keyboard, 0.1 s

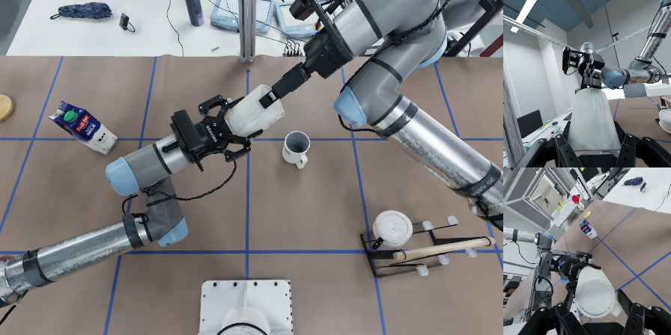R 40 425 314, -69 69 -21, 38 59 72, 87. L 5 467 301, 87 1 50, 48 22 -85, 82. Camera 795, 1 94 35, 100 -1 0

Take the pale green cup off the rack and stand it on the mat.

R> d3 r3 w1 L> x20
